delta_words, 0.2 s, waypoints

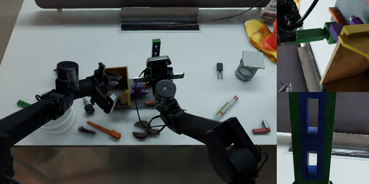R 58 699 549, -10 2 99, 99 -1 10, 26. L -78 702 468, 78 39 48, -30 92 -24, 25. Camera 852, 0 86 51, 100 0 0

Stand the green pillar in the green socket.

R right 1 down 1 tipaway 1 cw 1 tipleft 1 close 26 L right 0 open 1
